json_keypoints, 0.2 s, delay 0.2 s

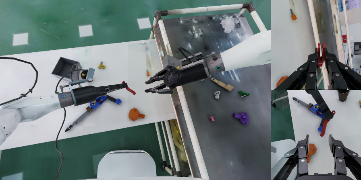R 339 -88 255, -6 76 -64, 97 -9 -21, 39. L 371 18 181, 36 -86 -36, -10 -42 90, 12. Camera 138 0 809, 32 -6 -95, -2 -100 5
{"right": {"points": [346.7, -179.5, 331.9, 310.0, -85.1, 261.0, 367.8, -90.5, 248.8]}, "left": {"points": [327.8, 120.9, 224.6, 369.2, 11.0, 195.3, 372.4, 24.5, 166.6]}}

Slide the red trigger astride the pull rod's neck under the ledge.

{"right": {"points": [347.2, -179.5, 332.5, 310.4, -85.1, 261.6, 368.9, -90.5, 249.4]}, "left": {"points": [278.5, 100.8, 222.8, 349.3, 3.7, 215.6, 345.4, 4.3, 196.0]}}
